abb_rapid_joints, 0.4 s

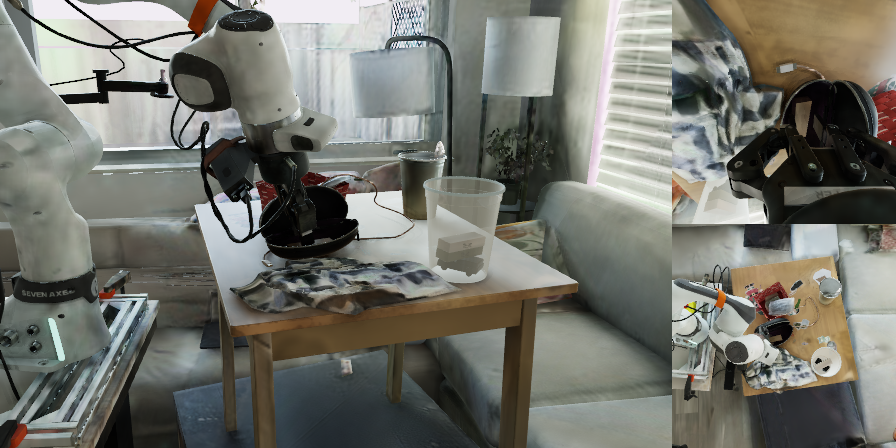R joints -12 -24 -6 -154 25 135 -51, 410 -63 40, 21 31 -93, -31 92 23, 32. Camera 389 -972 327, 8 95 -29, 100 -8 0
MoveAbsJ [-11.7,-23.7,-6.3,-153.7,25.3,134.5,-50.9], vmax, fine, tool0;
g_MoveTo 31.9;

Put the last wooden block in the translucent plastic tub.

MoveAbsJ [-11.0,-22.6,-6.3,-155.6,26.5,137.3,-52.3], vmax, fine, tool0;
g_MoveTo 32.0;
